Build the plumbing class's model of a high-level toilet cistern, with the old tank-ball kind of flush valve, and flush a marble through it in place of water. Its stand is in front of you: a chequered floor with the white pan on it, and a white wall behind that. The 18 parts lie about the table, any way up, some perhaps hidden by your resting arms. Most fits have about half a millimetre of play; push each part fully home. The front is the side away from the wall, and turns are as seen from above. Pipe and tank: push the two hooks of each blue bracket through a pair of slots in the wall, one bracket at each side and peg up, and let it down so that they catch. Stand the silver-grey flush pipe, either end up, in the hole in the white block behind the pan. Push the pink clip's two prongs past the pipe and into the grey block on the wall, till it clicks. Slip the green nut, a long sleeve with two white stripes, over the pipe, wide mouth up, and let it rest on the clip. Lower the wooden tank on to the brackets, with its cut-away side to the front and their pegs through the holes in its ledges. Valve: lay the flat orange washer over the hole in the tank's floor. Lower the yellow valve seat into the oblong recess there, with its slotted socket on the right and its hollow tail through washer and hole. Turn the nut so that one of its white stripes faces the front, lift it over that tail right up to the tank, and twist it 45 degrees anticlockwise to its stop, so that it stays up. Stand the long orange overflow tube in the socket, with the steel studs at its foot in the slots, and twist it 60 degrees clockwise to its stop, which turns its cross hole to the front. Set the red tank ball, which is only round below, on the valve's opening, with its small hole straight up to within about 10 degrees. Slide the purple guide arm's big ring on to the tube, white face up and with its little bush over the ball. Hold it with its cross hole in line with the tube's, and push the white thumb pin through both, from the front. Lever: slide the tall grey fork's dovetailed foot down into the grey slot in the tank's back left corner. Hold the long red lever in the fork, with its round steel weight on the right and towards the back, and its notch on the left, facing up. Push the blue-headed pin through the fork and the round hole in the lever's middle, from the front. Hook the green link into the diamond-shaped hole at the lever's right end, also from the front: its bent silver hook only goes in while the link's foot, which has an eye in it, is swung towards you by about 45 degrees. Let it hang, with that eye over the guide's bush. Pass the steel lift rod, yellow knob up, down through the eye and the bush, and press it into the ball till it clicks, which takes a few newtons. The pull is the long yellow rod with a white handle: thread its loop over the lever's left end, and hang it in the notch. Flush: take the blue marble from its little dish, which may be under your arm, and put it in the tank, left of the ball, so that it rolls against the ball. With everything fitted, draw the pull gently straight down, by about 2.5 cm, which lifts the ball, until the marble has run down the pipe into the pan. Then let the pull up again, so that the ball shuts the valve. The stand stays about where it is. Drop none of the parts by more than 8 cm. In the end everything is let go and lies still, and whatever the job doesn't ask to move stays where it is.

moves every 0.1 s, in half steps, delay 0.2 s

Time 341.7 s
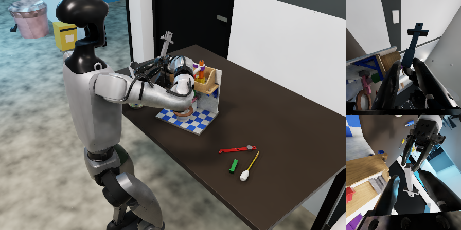C537 R492641521468541585412455488042e508625438 L489645528584450522456414475023e418668487

R500500500500500500460
R500500500500500500473
R500500500500500500493
hold
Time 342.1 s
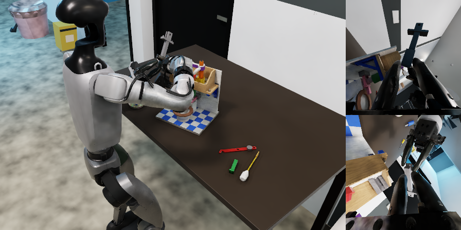C537 R492641521468541585411455488004e508624438 L489645528584450522456414475023e418668487

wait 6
R500500500500500500540
R500500500500500500540
R500500500500500500531
R500500500500500500511
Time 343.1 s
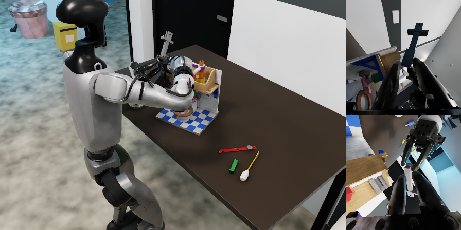C537 R492641521468541585411455488011e508624438 L489645528584450522456414475023e418668487

hold
hold
hold
hold
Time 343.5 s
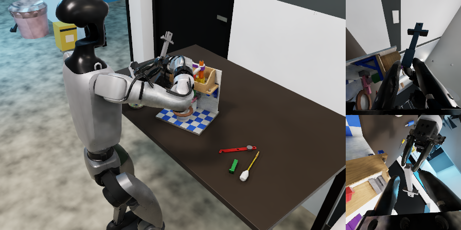C537 R492641521468541585411455488042e508624438 L489645528584450522456414475023e418668487

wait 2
R505494488
R509488474
R510482463
R510482462
R510482462
R510482462
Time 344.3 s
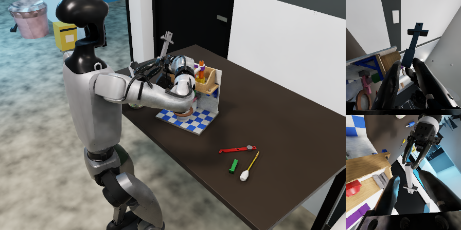C537 R494639517469541586411456488042e508623435 L489645528584450522456414475023e418668487

R507480488502492506500 L498500498502502500490
R507478512504484510500 L496498496504504502490
R511478530507478514500 L492496494508508504490
R517482531505474516500 L488494495512510503490
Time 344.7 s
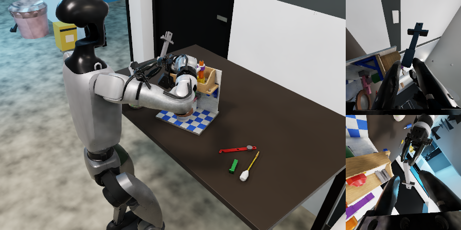C537 R495636512466540585412455486042e508621430 L489645528584450522456414475023e418668487

R517480525501472516500 L484492493514514505490
R519480519497474514500 L482492493516516507490
R518492507494486508500 L486494495512510503490
R516496501494488506500 L486494495512510503490
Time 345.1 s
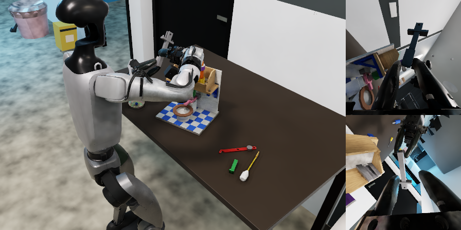C537 R495629519446531578421448466042e508617442 L487644527587452512457415471023e415668491

R510490500494486506500 L484492495514512505490
R508492500496490504500 L486494497510510506490
R504504502 L488494499506506502490
R496510506 L490494500504504500490
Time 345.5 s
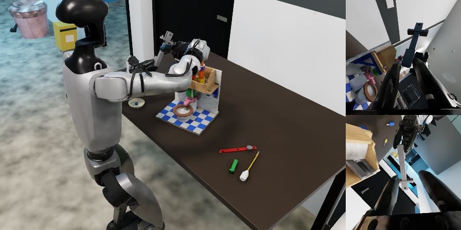C537 R496626521437530572427445459042e507613448 L485643525589455501457416467023e412667496

R492508510 L490496502506504502490
R490508510e498492504 L492496502
R492506510e498492504 L492496502504504502490
R494506506 L492496502
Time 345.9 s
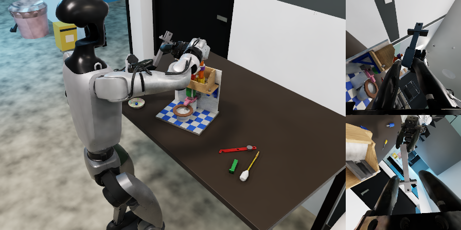C537 R496627522437530571428444459042e506612450 L484642525590456497457416466023e410667498

R500504504 L492496502504502502490
L492494502506502500490
L492494502
L494496504
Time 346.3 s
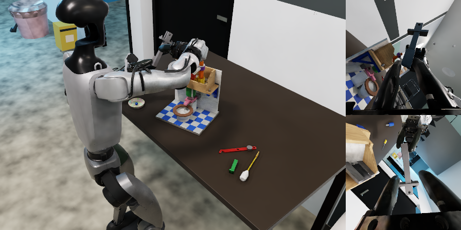C537 R494628523437530571428444459042e506612451 L483642524590457494457417465023e409666499

L496498506
L496498506
L496498506
L498500506
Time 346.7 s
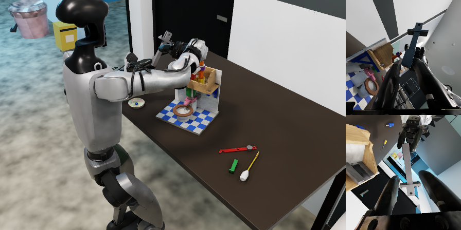C537 R494628523436530571428444459042e506612451 L483641524590457492457417464023e409666499

hold
hold
hold
hold
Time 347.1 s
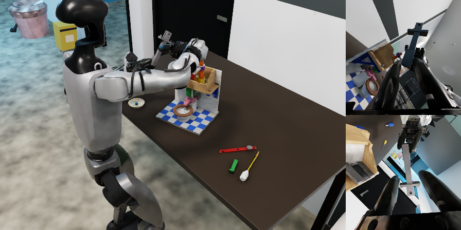C537 R494628523436530571428444459042e506612451 L483641525590457492457417464023e409666500

R489504515498500502500
R477510529498500504500
R474512535
R477512531
R481508527
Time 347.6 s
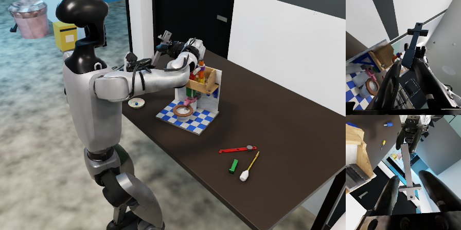C537 R491629526435530570429442459042e505612454 L482641525590457492457417464023e409666500

R483504523
R489502517
R493500512
R496498506
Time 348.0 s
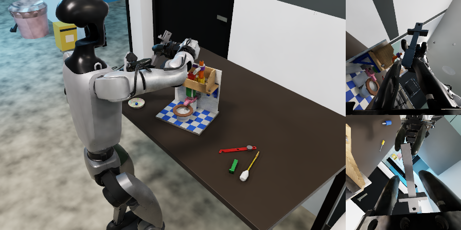C537 R487631531436530570429442460042e504614457 L482641525590457492457417464023e409666500

R498496504
R500496502
hold
hold
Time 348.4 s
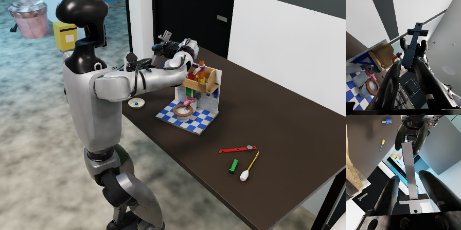C537 R487632532436530571429442461042e503614458 L482641525590457492457417464023e409666500

hold
hold
R498498500500500500460
R498500500500500500460
R498500500500500500474
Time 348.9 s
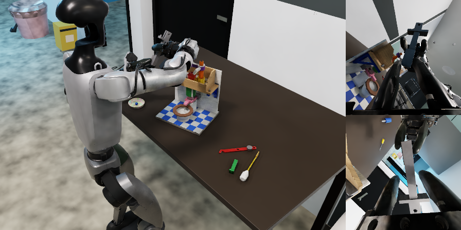C537 R487631532437530571429442461034e503614458 L482641525590457492457417464023e409666500

R502502500500500500485
R502502500500500500485
R502502500500500500485
hold
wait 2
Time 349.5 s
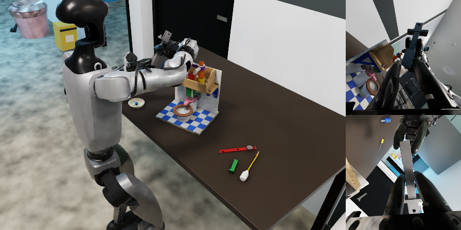C537 R487631532436529571429442460016e503614458 L482641525590457493457417464023e409666500

hold
L500500498500500500530
L500500498500500500530
L500500500498500502524
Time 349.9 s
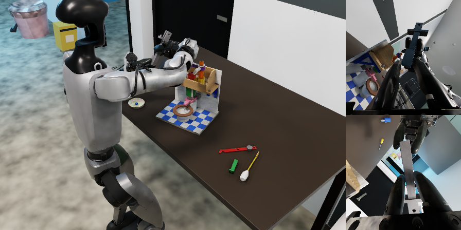C537 R487631532436529571429442460016e503614458 L482641525590457492457417464025e409666500

L500502500498500502505
hold
hold
hold
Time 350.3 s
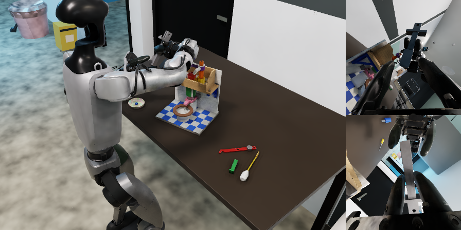C537 R487631532436529571429442460016e503614458 L482641525590456492457417464051e409666500

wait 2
L490506502
L478512503
L470516503
L468518505
L466520506
